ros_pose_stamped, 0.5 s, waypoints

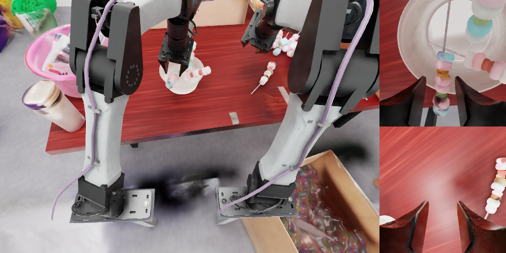R 491 -241 123, 67 -10 -73, -38 -89 -23, 42. L 413 32 91, 26 8 -96, -20 -97 -13, 43. Camera -83 -3 566, 50 -3 -87, -3 -100 1
right_pose: {position: {x: 0.4915, y: -0.2411, z: 0.1231}, orientation: {x: -0.903, y: 0.228, z: -0.362, w: 0.037}}
right_gripper: {position: 0.0417}
left_pose: {position: {x: 0.4131, y: 0.0316, z: 0.0914}, orientation: {x: -0.985, y: 0.107, z: -0.124, w: 0.055}}
left_gripper: {position: 0.0426}

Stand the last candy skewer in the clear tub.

right_pose: {position: {x: 0.4640, y: -0.2843, z: 0.0916}, orientation: {x: -0.930, y: 0.250, z: -0.265, w: -0.054}}
right_gripper: {position: 0.0425}
left_pose: {position: {x: 0.3892, y: 0.0740, z: 0.1611}, orientation: {x: -0.981, y: 0.059, z: -0.177, w: 0.048}}
